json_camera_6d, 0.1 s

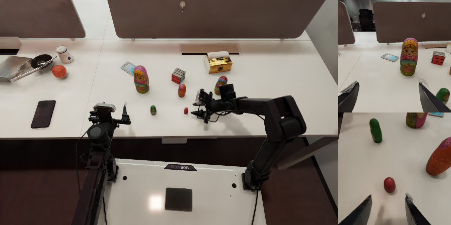R 125 -19 956, -82 10 57, 25 -82 51, 44. L -236 -28 834, 9 -82 56, 100 9 -2, 88. Camera 866, 1 -51 -86
{"right": {"position": [0.125, -0.019, 0.956], "rotation": [-0.521, -0.557, -0.647, 0.252, -0.825, 0.506], "gripper": 0.044}, "left": {"position": [-0.236, -0.028, 0.834], "rotation": [0.038, -0.561, -0.827, 0.996, 0.092, -0.017], "gripper": 0.088}}

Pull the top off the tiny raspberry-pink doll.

{"right": {"position": [0.121, -0.020, 0.956], "rotation": [-0.514, -0.555, -0.654, 0.248, -0.826, 0.506], "gripper": 0.043}, "left": {"position": [-0.236, -0.028, 0.834], "rotation": [0.038, -0.561, -0.827, 0.996, 0.092, -0.017], "gripper": 0.088}}
